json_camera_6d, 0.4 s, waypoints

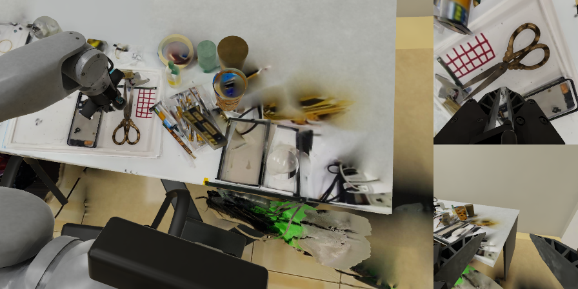R 515 172 617, -17 -85 50, 98 -17 5, 78. L -282 -103 901, 0 26 97, -55 81 -22, 9. Camera 864, 0 -26 -97
{"right": {"position": [0.515, 0.172, 0.617], "rotation": [-0.042, -0.505, -0.862, 0.985, -0.166, 0.049], "gripper": 0.078}, "left": {"position": [-0.282, -0.103, 0.901], "rotation": [0.836, 0.529, -0.143, -0.548, 0.808, -0.217], "gripper": 0.009}}

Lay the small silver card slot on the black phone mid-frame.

{"right": {"position": [0.515, 0.172, 0.617], "rotation": [-0.042, -0.505, -0.862, 0.985, -0.166, 0.049], "gripper": 0.078}, "left": {"position": [-0.301, -0.095, 0.865], "rotation": [0.528, 0.822, -0.215, -0.849, 0.510, -0.135], "gripper": 0.000}}
